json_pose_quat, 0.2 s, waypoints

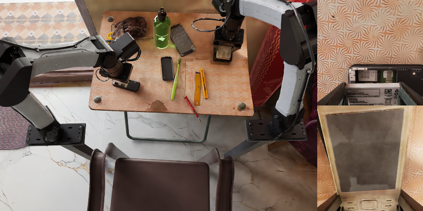R 325 -243 40, -6 -3 -100, -21 -98 4, 54. L 212 164 54, 23 -3 -97, -32 -95 -4, 53. Camera -219 15 886, 34 1 -94, -2 -100 -2
{"right": {"position": [0.325, -0.243, 0.040], "rotation": [0.016, 0.994, -0.108, -0.026], "gripper": 0.054}, "left": {"position": [0.212, 0.164, 0.054], "rotation": [0.003, -0.980, 0.163, -0.117], "gripper": 0.053}}

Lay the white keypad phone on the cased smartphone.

{"right": {"position": [0.332, -0.243, 0.041], "rotation": [0.002, 0.996, -0.091, -0.006], "gripper": 0.044}, "left": {"gripper": 0.047}}
